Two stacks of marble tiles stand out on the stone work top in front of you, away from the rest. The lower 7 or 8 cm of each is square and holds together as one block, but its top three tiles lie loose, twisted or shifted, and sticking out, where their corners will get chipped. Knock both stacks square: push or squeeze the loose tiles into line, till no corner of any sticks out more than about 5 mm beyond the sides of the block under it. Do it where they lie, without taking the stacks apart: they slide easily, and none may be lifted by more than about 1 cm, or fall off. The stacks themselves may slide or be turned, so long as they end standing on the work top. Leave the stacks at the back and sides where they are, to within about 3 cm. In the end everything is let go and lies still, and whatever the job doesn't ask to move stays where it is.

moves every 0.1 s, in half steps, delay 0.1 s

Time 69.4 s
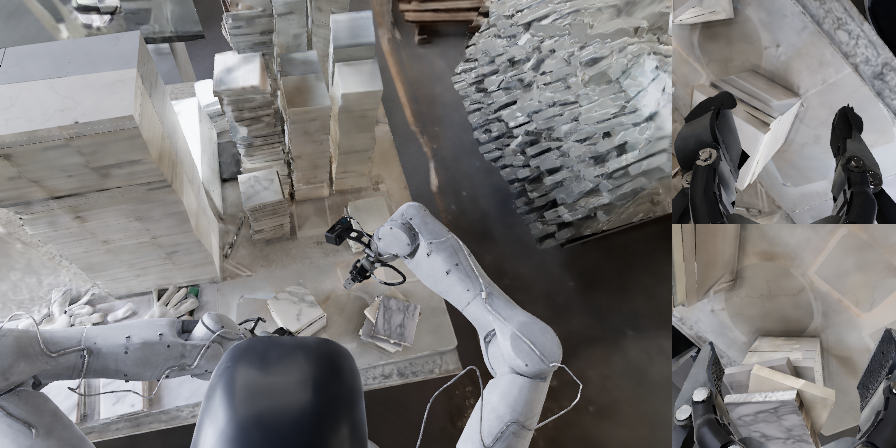C562 R525762348465594497555523580105e590698287 L487756297553584510452539421065e381676275

R562492515505488495507 L565496489500488498500e551520547
R556494514503490494500 L559498488498492498500
R558498514503490494507 L559500490498492500500
R563500513505486495506e511474494 L566502495498488500500
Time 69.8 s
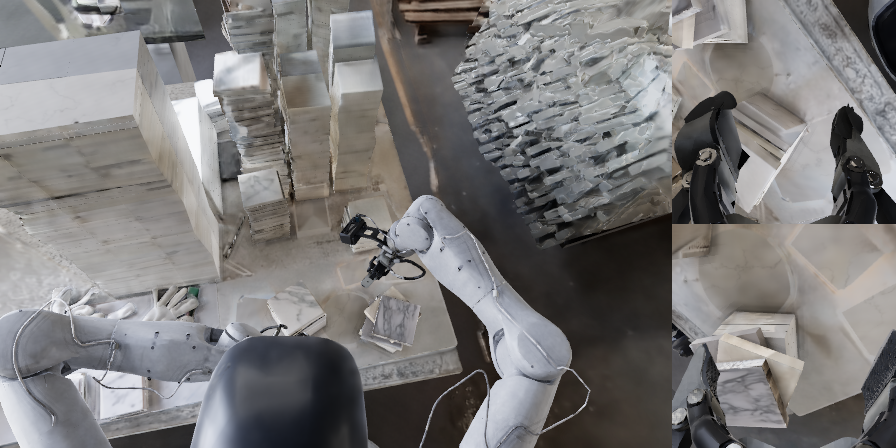C562 R535761350468595496548520585113e593695286 L499755295553584514459539418065e390679284

R561500512505490493500e512470492 L560504492498490500500
R561502510505490493500 L558508496500490500500e560530531
R561504509505486493500 L565510499500488500500e568536530
R558508508503490494500 L560510494498490500500
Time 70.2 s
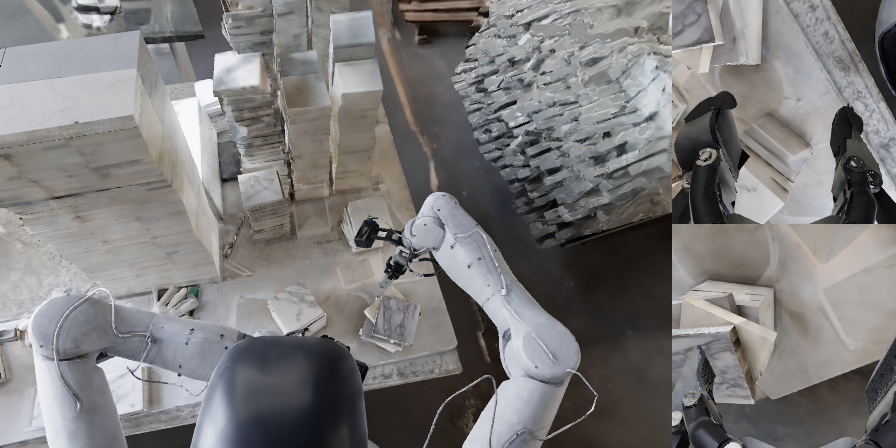C562 R546761351472596495539516591117e595692285 L512755294552583518466539415065e403682291

R549514500503488494500 L558512496498492500500
R550522494505484493500e514488488 L563514501498490500500
R542524491505486493500e514486488 L557514502498490500500
R527508498503494494500 L556516504498490500500e561532509
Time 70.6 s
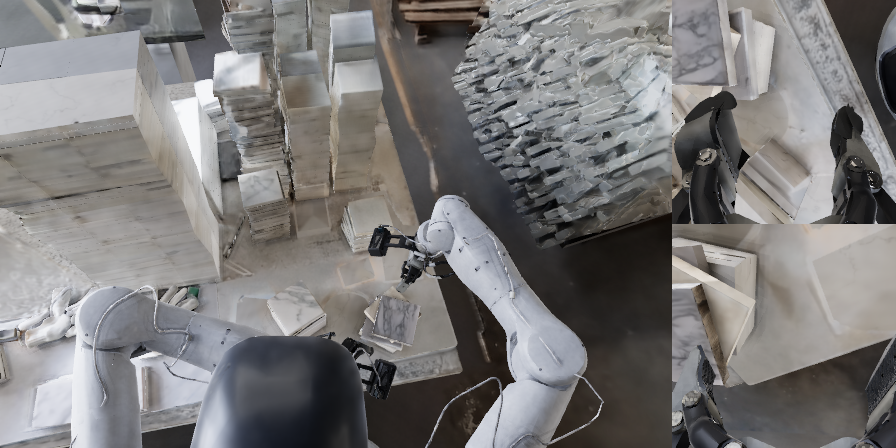C562 R555765351477597495529512595117e597691283 L524757293552583520473539412065e417687295

R510498502 L556520506500488500500e562536505
R505496505 L554520503498490500500
R505498505 L530512501
R506498503 L521512506500496500500
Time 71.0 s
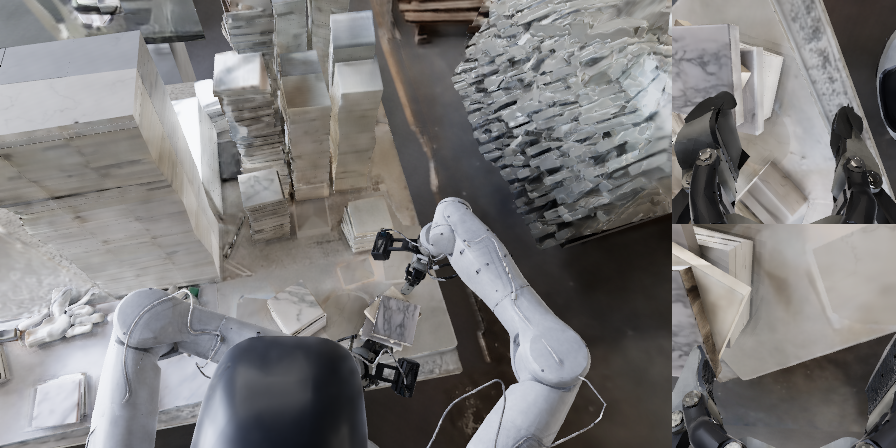C562 R557766350478597495528511596117e598690282 L535760294551583523479538410065e428693296

R504498503e498482502 L521516508500494500500
R504498503e498480502 L521518506
R504496503 L517516505500496502500
L513512504
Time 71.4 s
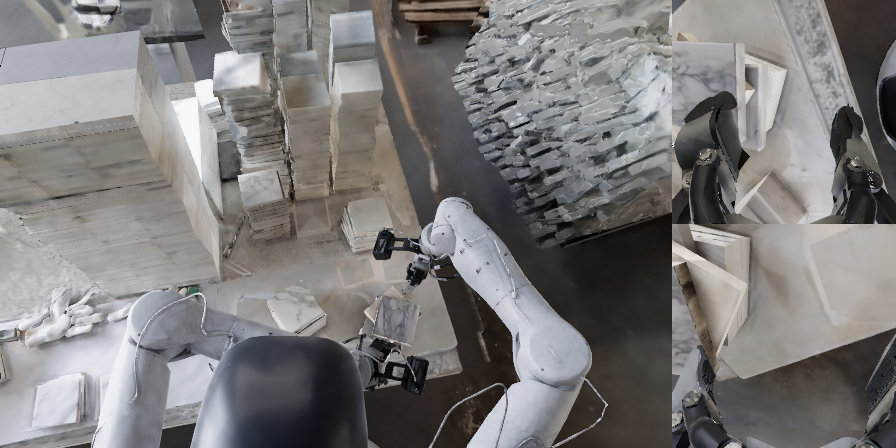C562 R557766351478598496528511595117e598688282 L540762295551582524482538409065e433694296

L510512504500496502500
L507512505
L508512503
L508510503502498502500
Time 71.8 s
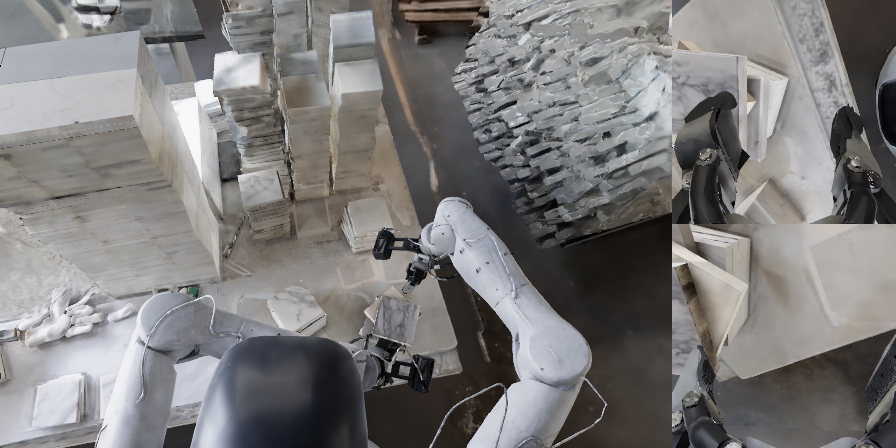C562 R557766351478597496528511595117e597688283 L543763295551582525484538409065e436696296

L506510503
L502508502e504510499
Re498490502 L497508504e500508498
Re498490502 L498504502
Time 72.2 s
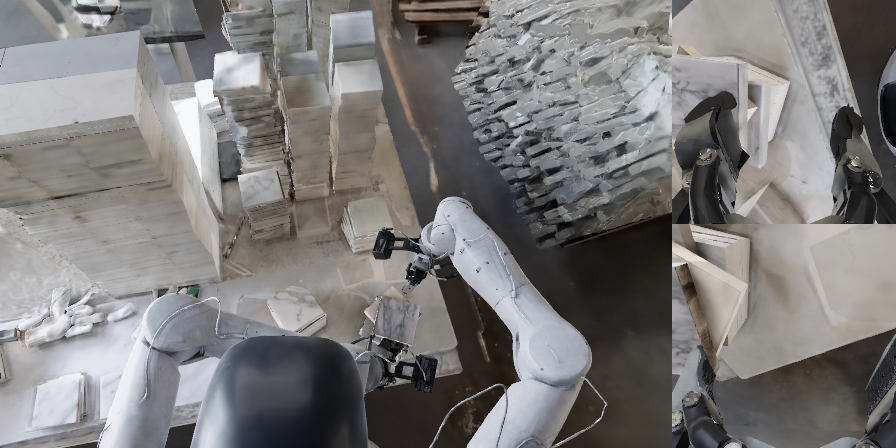C562 R557766351478597496528511595117e597688283 L544764296550582526484538409065e438697295

L498502502
L498502502
L498502502
L498502502
L498502502
L498502500
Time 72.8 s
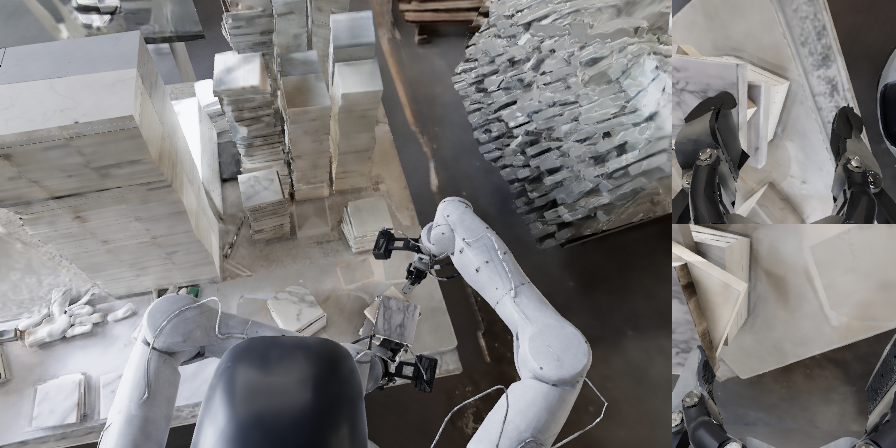C562 R557766351478598496528511595117e597687283 L544765296550583526484538409065e438697295

hold
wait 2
R496508497 L499508504
R495516493 L500514510
R497530491 L502526511
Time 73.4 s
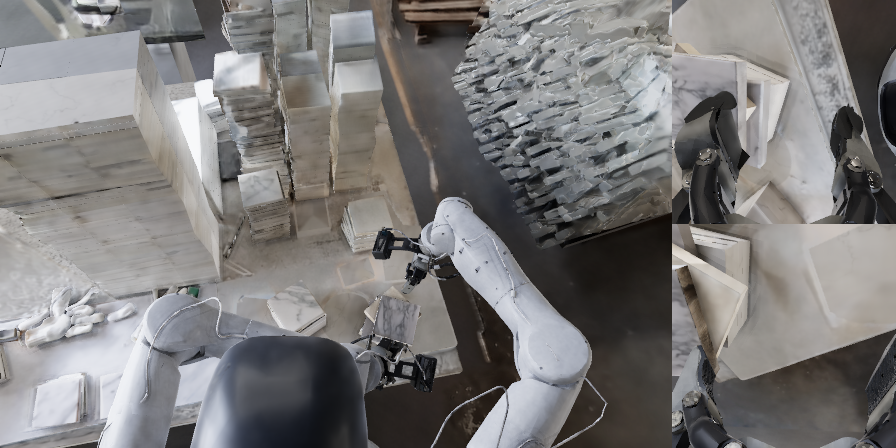C562 R557766351478597496528510596117e597687283 L544766297550583526484538409065e438697295

R500540490 L503536509
R501528484 L504526511
R500514478 L506512515
R506504487500508500500 L500502514500504498500
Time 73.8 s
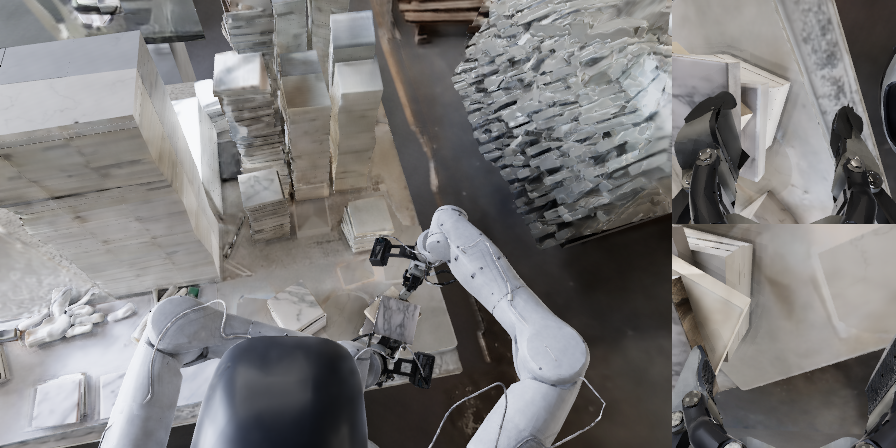C562 R556772349478597496528510595117e598689282 L545771299550583526484538409065e438699295

R512502492500514500500 L491500515500510498500
R517502493498522500500 L480498521500522500500
R524502492498530500500 L473498526500530500500
R528502491498534500500 L468498533502530498500e453492502
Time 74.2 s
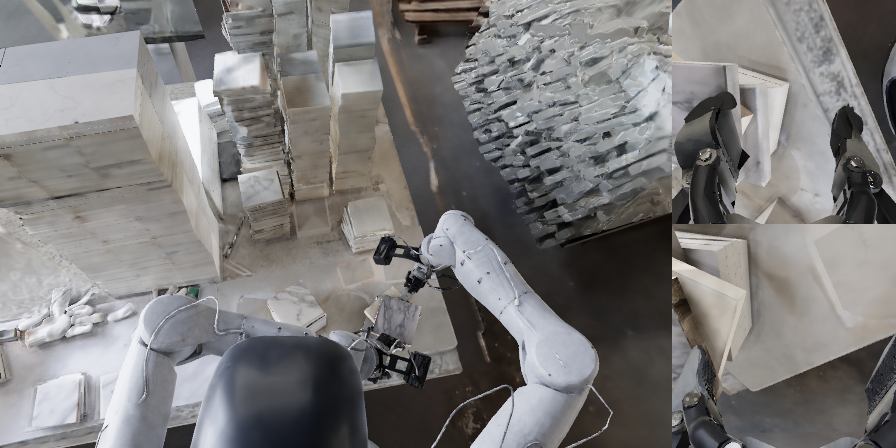C562 R559772348478598499541510591117e601689280 L543771300553583517471537412065e434698295

R528502489498534502500 L467498537502530498500e455494500
R523502486500532502500 L472496534502528498500
R518502487500526500500 L476496532502524500500
R513502486498520502500 L481496527502520500500
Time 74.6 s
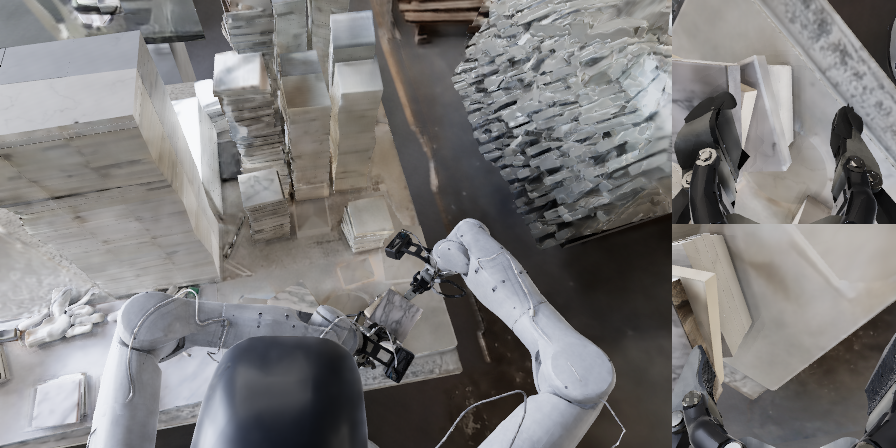C562 R564772346478598505562510578117e606689275 L537771304556583505451537421065e427696296

R506502491498512502500e510510488 L490496523502508498500
R504502490498508500500e510510490 L493498519502506498500
R502502490500510500500 L493498517500510500500
R504502489500512502500 L490496521500510500500
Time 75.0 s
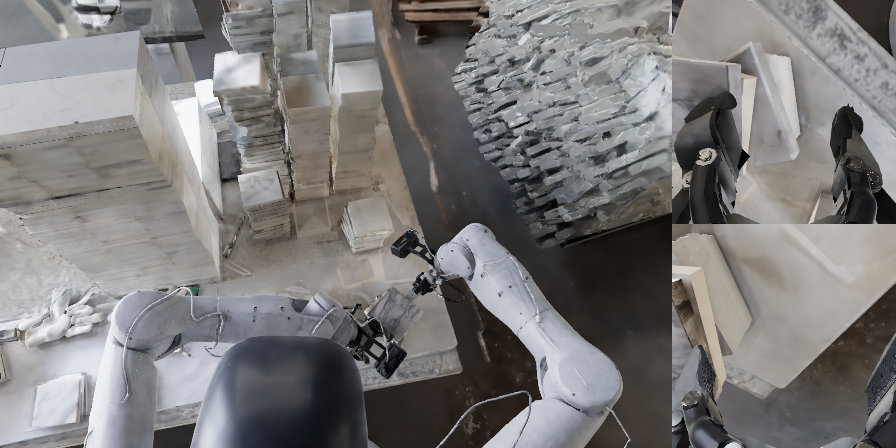C562 R566772345479598507569510571117e608690272 L535771306556583499444537426065e425694296

R504504489498510502500 L490496521502510498500
R502502490498510502500 L492498521502510498500
R502502490498510500500 L493498519502508500500
R499502492 L495496515
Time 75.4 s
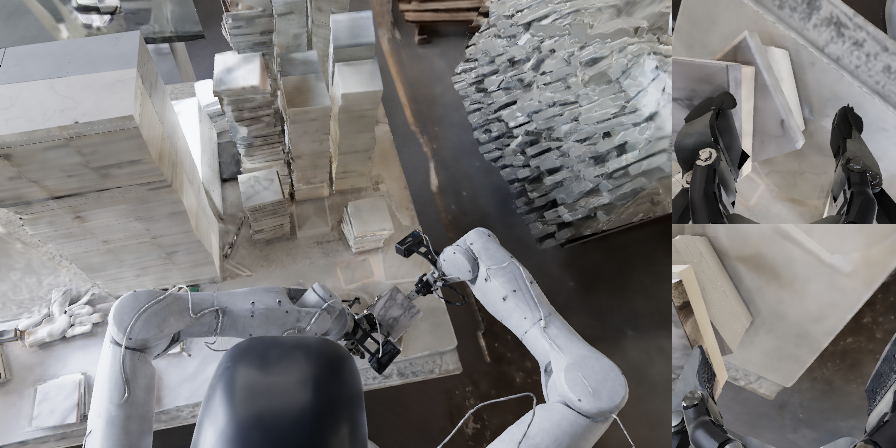C562 R568772344480598509575510565117e609690271 L533771308556583494437537431065e424693296

R495502493 L498496510
R495502493 L501496508
R495502493 L501496508
R495502493 L501496508
R495502495 L501496508
R495502495 L501496508
R495502495 L501496508
R495502495 L501496508
R495502495 L501496508
R495502495 L501498508
R495502495 L501498508
R495502495 L501496508
R495502495 L501496508
R492502497 L500498510
R488502500500496502500 L498498510
R499502506 L492498501500496498500
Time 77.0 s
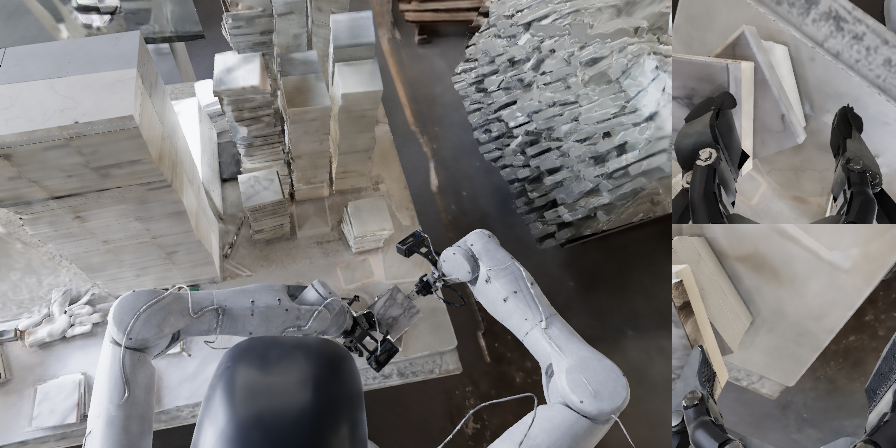C562 R568772344480598509576510564116e609690270 L532771309555583493436537432065e424693296

R512502510 L486498487
R516510511 L488506486
R513516508 L494514487
R502518502 L497520493
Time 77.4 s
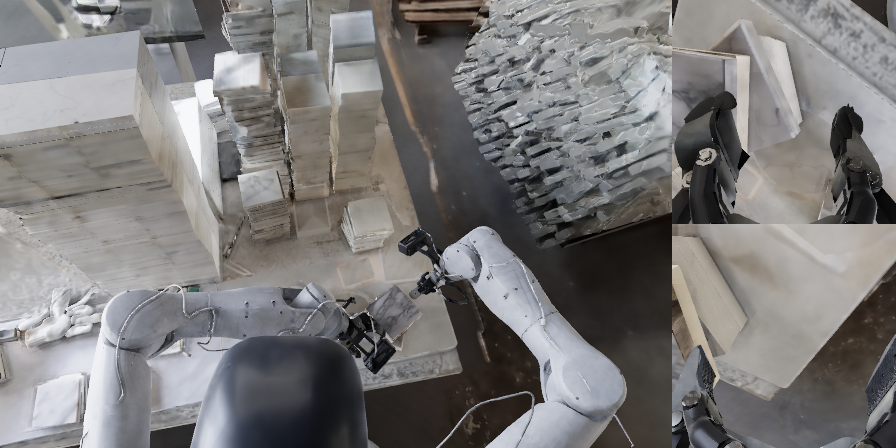C562 R569773345479597508575511565117e609690271 L531771308556582495438538431065e422693296

R500520498 L503520496
R497514495 L506514501
R495506493 L508506503
R491502490 L509502506
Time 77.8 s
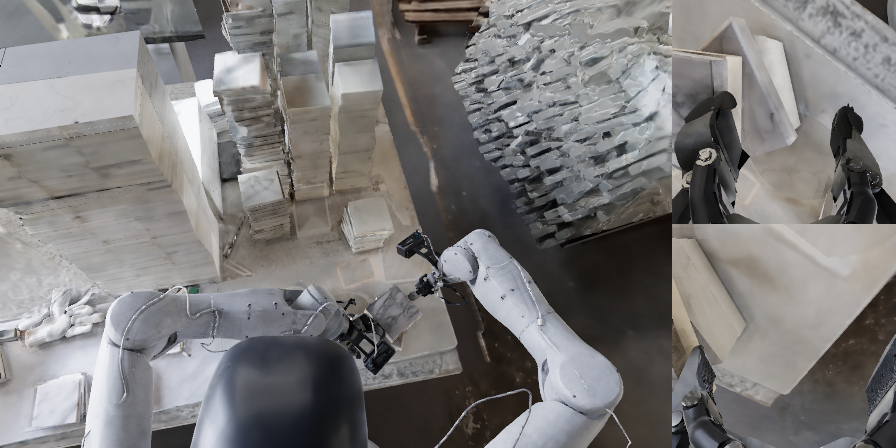C562 R568775345479597508575511565117e608691271 L531774309556583495438538431065e423694296

R493500491 L511502506
R492500497500494498500 L511502496500494500500
R484500499500486500500 L510500491500486500500
R469502503498474500500 L513498482500476498500
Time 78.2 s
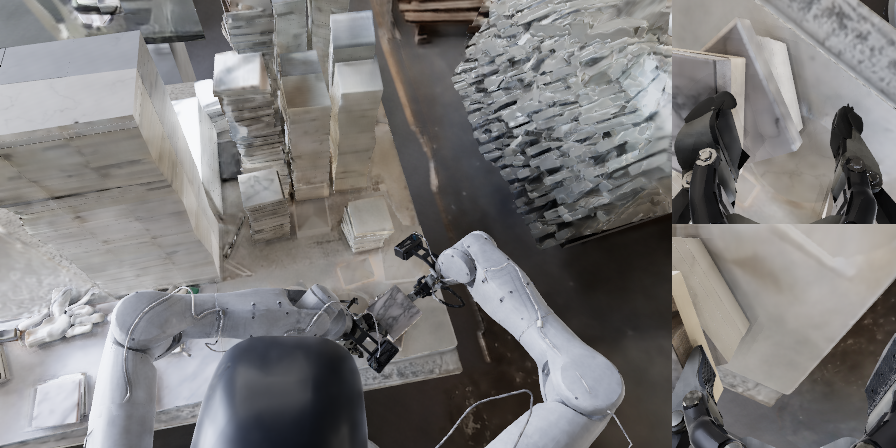C562 R567775344479597508574510567116e608691272 L532775309556583496440537429065e425695296

R462502506498466500500 L516496476500468498500
R455504502498462500500 L517496472500466498500
R455504500498462502500 L519494475500466498500
R456504498498466502500 L520494477500468498500e515538493
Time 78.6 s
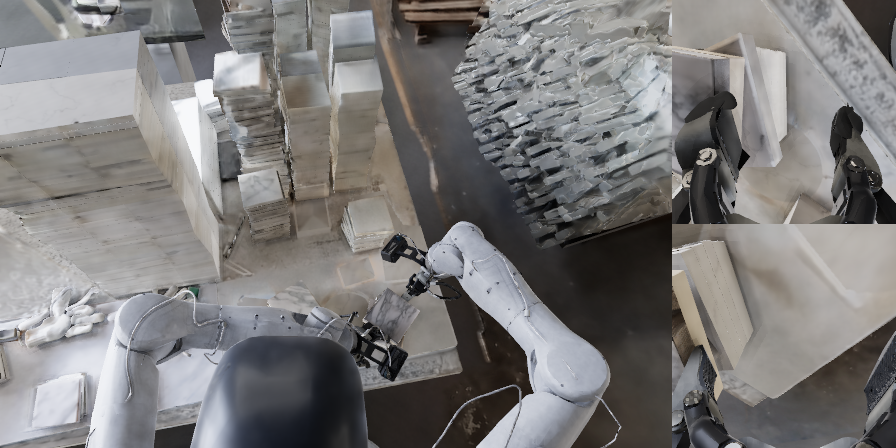C562 R561775346478598503556510582116e604691277 L535775304555583509458537417065e425699295

R460504499500470500500e478514521 L519494483500472498500e517538493
R466504496500476500500e483514515 L518494487501476496500
R479506494498488502500 L511494494500488498500
R483506495498488502500 L509494497500490498500
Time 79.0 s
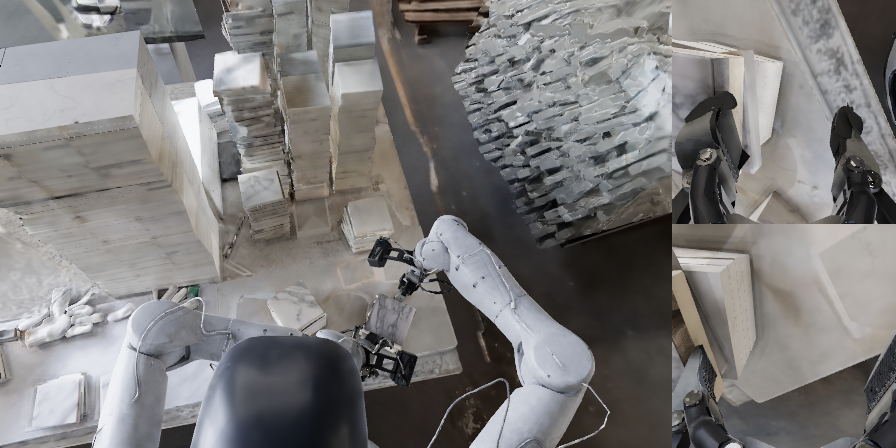C562 R555775347478598499540510591116e600692280 L537775300552583519474537411065e428704294

R483504495498486500500 L508494501500488498500
R481504495498488500500 L508496499500488498500
R483504495498488500500 L508496499502488498500
R485504493500488500500 L508496499502490498500
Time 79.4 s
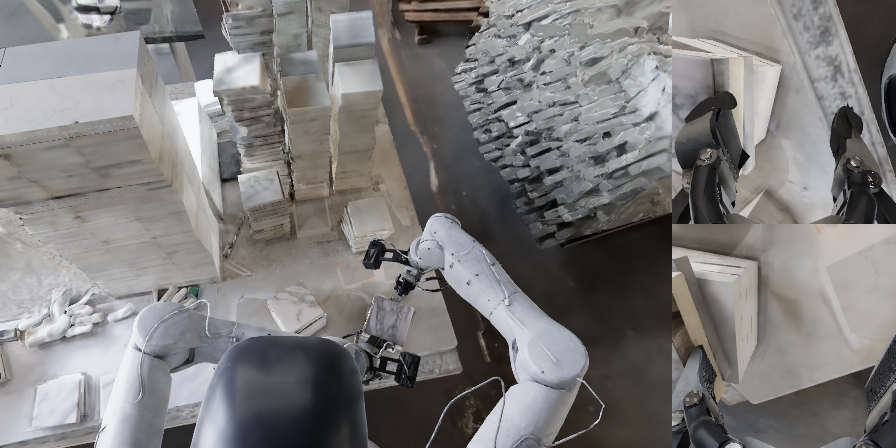C562 R552775347478598497533510594116e598693282 L538775299551583523481537409065e431706294

R485504493500488500500 L508496499502490498500
R485504493498490502500 L506496501500490500500
R489504494498494502500 L504496503
R494504497 L503496507
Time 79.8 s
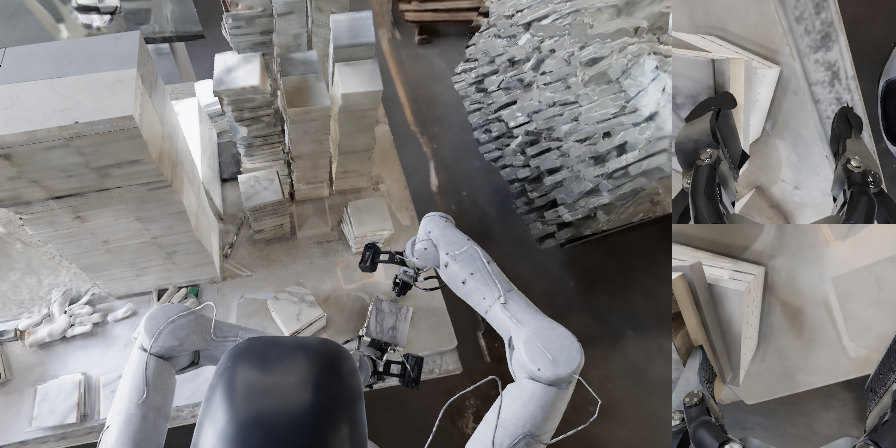C562 R550775347478598496526510596116e597693283 L539775298549583526486537408065e433707293

R496504497 L503496507
R497504495 L503496507
R497504495 L501496506
R497504495 L501496506
R497504495 L501496506
R497504495 L501496506
R497504495 L501496506
R497504495 L501496506
R497504495 L501496506
R497504495 L501496506
R497504495 L501496506
R494504499 L496496510
R491504503500502500500 L494496513502502498500
R493504503 L494496513
R494502501 L494498513
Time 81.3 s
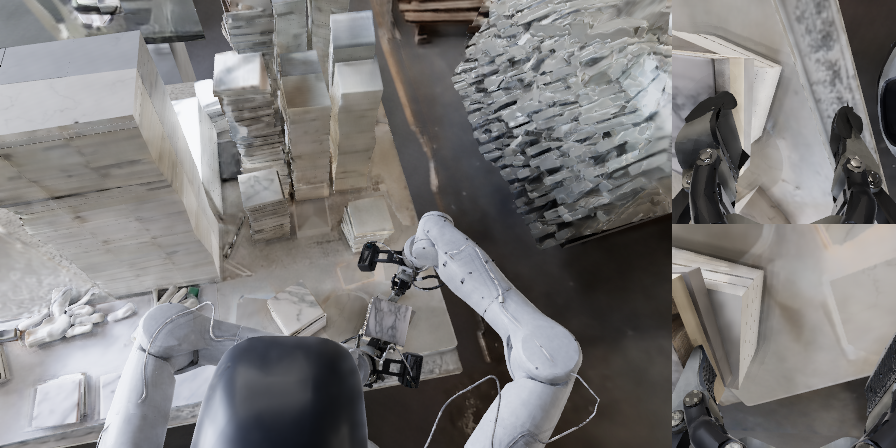C562 R549775348478598496527510596116e596693284 L539775299549583526486537408065e432707293

R505504507 L497500495
R514506515498502500500 L499500480502502500500
R514512515 L498508477
R510514512 L497518479
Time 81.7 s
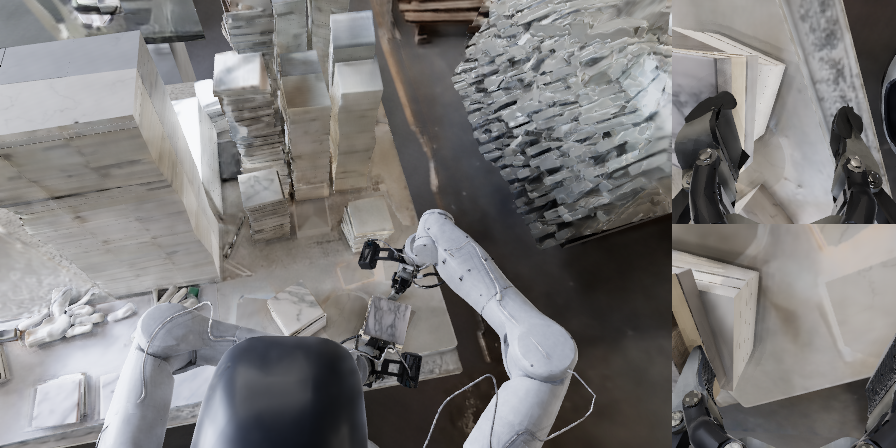C562 R550776349478597495527511596117e595693284 L539774299550582528486539409065e432707293

R506518503 L498522489
R503518496 L501522494
R501512492 L502516498
R502504490 L502510500
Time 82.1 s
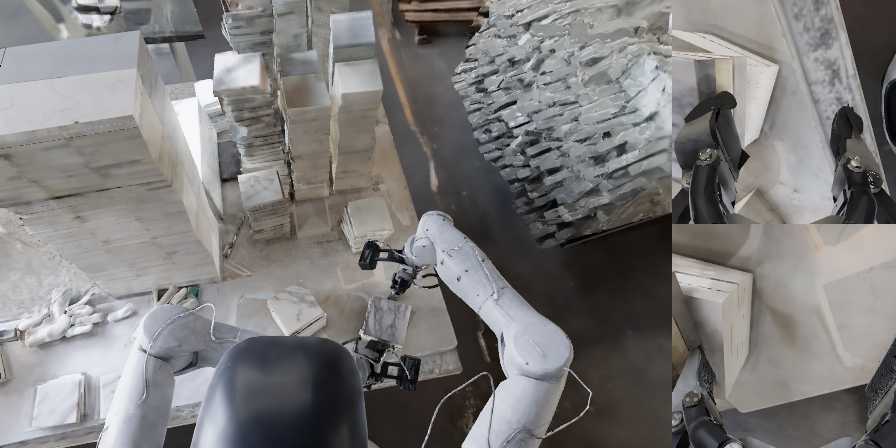C562 R550779349478597495527511596117e594695285 L539777298550582527486539409065e432708293

R504500490 L504506503
R502500488 L503504507
R508502491500504500500 L500502512498504500500
R513502494500510500500 L495500515500508500500
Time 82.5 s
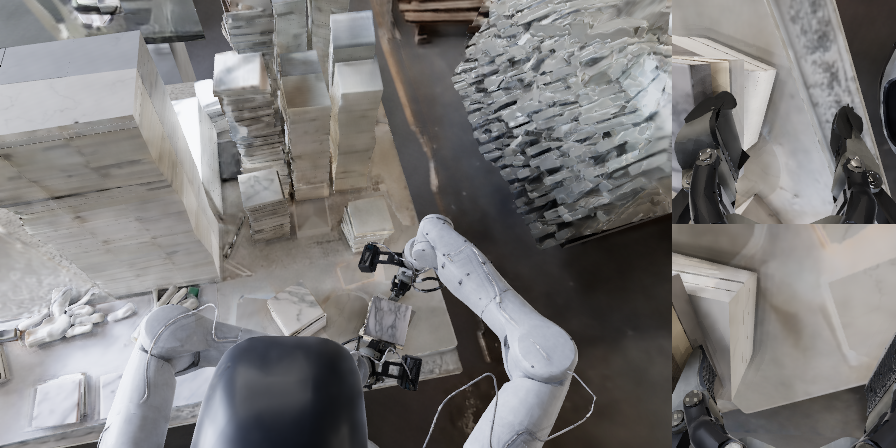C562 R550779348478597496529510595116e596694284 L539778298550583525483538409065e432708293

R521502497498516500500 L490500523502514500500
R523502498498518500500 L490500525502516500500e478496500
R523502498500516500500 L489498527502514500500e480498501
R513502496500510500500 L492498521502508500500
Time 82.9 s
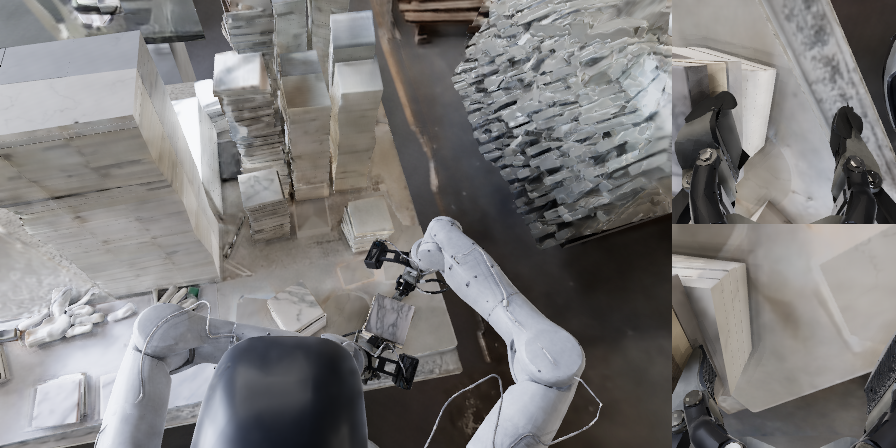C562 R554779348478598499539510591116e598694282 L538778300553583518473537411065e429707293

R509504495498508502500 L495498519502506500500
R511504496498508502500 L495498519502506500500
R513502496498510500500 L492498521502508498500
R511502496498510500500 L492498521502508498500
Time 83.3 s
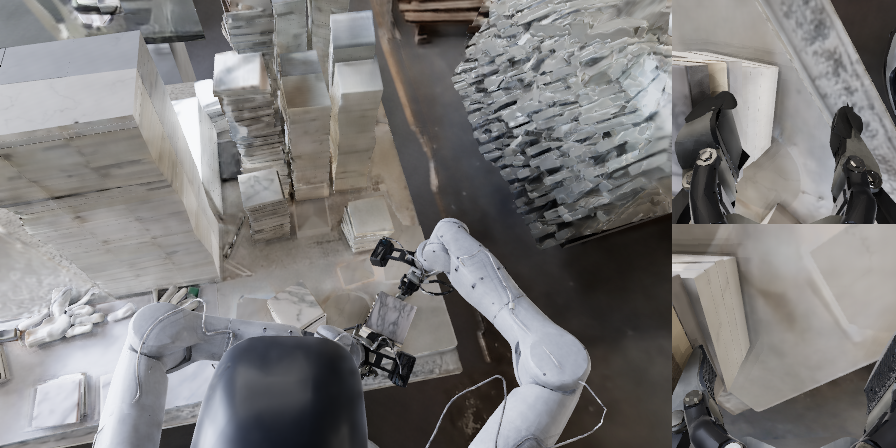C562 R557779348478597501546510588116e600694280 L538778301554583514467537413065e428706294

R511502494498510500500 L492498521502508500500
R507502495498506500500 L495498517
R501502494 L495498515
R499502494e503510496 L498500514
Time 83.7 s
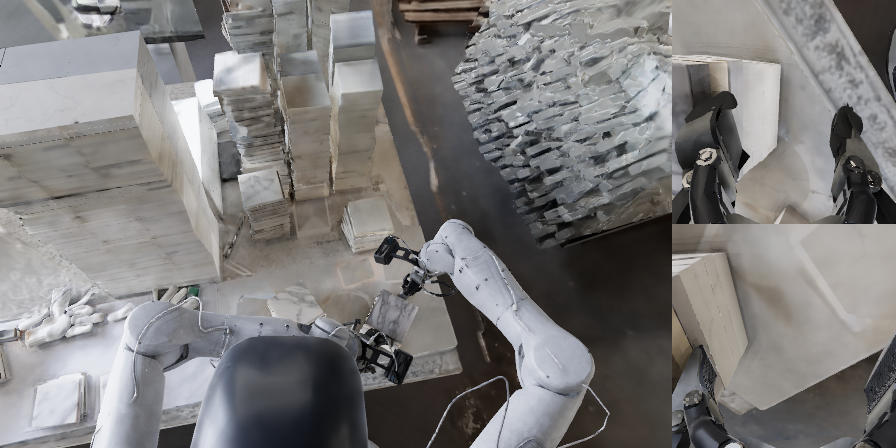C562 R559779348478598502551510586116e601694279 L537778303555583511462537415064e426705294

R499502494e503510496 L498500514
R499504496 L498500514
R497504495 L496500511
R497504495 L496498511
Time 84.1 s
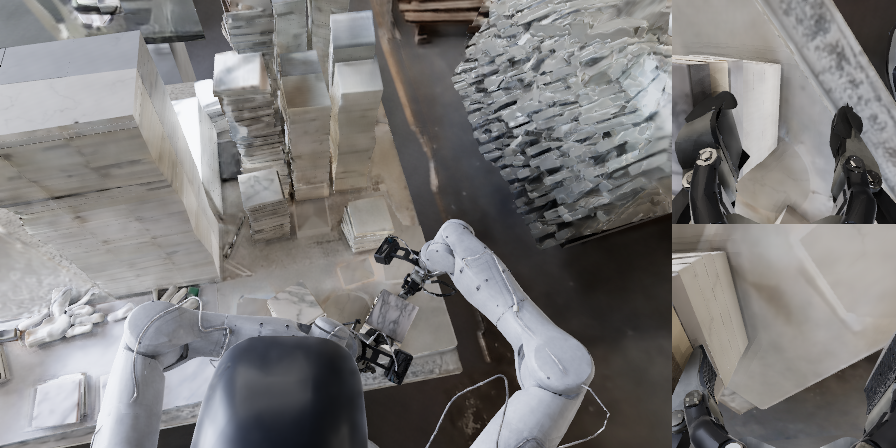C562 R559779348478598502551510585115e601695279 L537778303555583511462537415064e426705294

R497504493 L496498511
R497504493 L496500511
R497504495 L496500511
R497504495 L496498511
R497504493 L496498511
R497504493 L496500511
R497504495 L496500511
R494504497 L493498515
R490504498 L489498516
R490504498 L489500516
R492504497 L494500513
R495504495 L496498511
R495504495 L496498510
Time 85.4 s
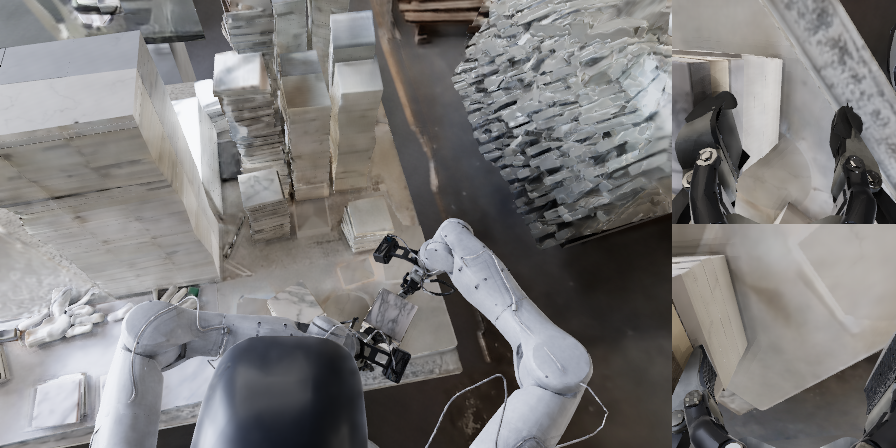C562 R558779349478598502551510585116e601695280 L536778304555583511462537415064e425705294

R495504495 L496500510
R495504495 L496500510
R495504493 L496498510
R495504493 L496498510
R495504495 L496500510
R495504495 L496500510
R495504493 L496498510
R495504493 L496498510
R495504495 L496500510
R501502504 L492498501
R506502513 L486496489
R511484520 L483482481
R516466525 L487468471
R520440524 L487428480
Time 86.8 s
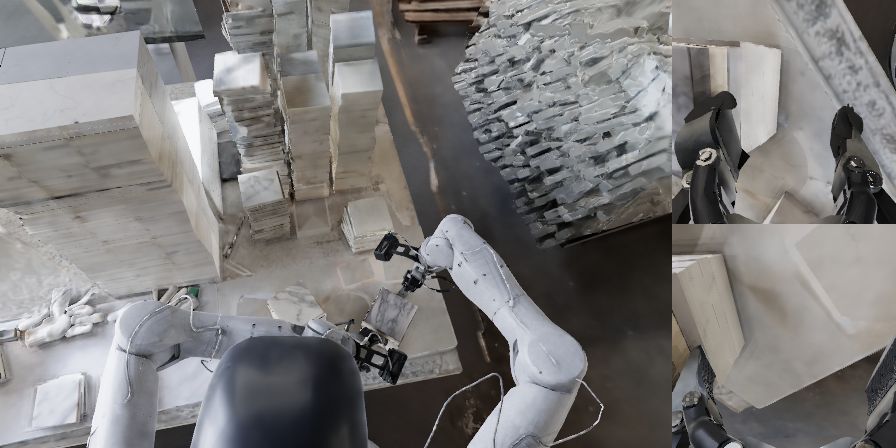C562 R559778351478597500550512586117e599695281 L533776303555583514464538415065e422703294

R525426519 L484398487
R535420510 L471388501502500498500e460468499
R542422501 L458394509502494500500e452474494
R544426491 L442406517498486500514
